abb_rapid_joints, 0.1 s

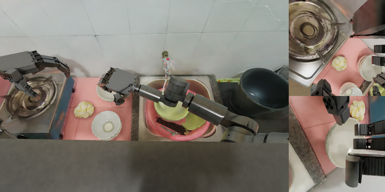R joints -73 117 -141 52 129 -16 39, 399 167 121, 4 28 -96, -78 -59 -21, 23, tips -59 -74 130, -63 -102 127, -39 -118 125, -6 -90 64. L joints -95 -67 -146 99 -94 -110 -122, 381 427 220, -34 -11 -94, 88 -40 -27, 123, tips -62 50 146, -92 188 127, -71 215 121, -11 105 32. Torso joints 59. Base. Head 0 60. Camera 61 -2 700, 48 3 -87, 2 -100 -2
T_ROB_R: MoveAbsJ [-72.6,116.5,-141.1,52.5,128.6,-15.5,39.4], vmax, fine, tool0;
T_ROB_R: g_MoveTo 23.2;
T_ROB_R: Set_thumb [-59.5,-74.0,130.2];
T_ROB_R: Set_index [-63.1,-102.5,126.7];
T_ROB_R: Set_middle [-38.6,-118.1,124.8];
T_ROB_R: Set_ring [-5.7,-90.0,63.6];
T_ROB_L: MoveAbsJ [-95.3,-67.2,-146.0,98.9,-93.7,-109.9,-122.2], vmax, fine, tool0;
T_ROB_L: g_MoveTo 123.2;
T_ROB_L: Set_thumb [-61.6,49.6,146.0];
T_ROB_L: Set_index [-91.9,187.6,127.5];
T_ROB_L: Set_middle [-71.1,214.9,121.3];
T_ROB_L: Set_ring [-11.1,104.8,32.3];
Set_torso [58.8];
Set_base [0.0,0.0,0.0];
Set_head [0.0,60.0];

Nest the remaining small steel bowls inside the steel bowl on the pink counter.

T_ROB_R: MoveAbsJ [-71.7,115.1,-144.0,55.2,130.0,-12.8,41.0], vmax, fine, tool0;
T_ROB_R: g_MoveTo 24.6;
T_ROB_R: Set_thumb [-59.5,-74.1,130.1];
T_ROB_R: Set_index [-62.9,-102.2,126.4];
T_ROB_R: Set_middle [-38.4,-117.7,124.5];
T_ROB_R: Set_ring [-5.7,-90.1,63.8];
T_ROB_L: g_MoveTo 123.9;
T_ROB_L: Set_thumb [-61.3,50.2,145.8];
T_ROB_L: Set_middle [-71.3,215.2,121.1];
Set_head [0.0,59.9];
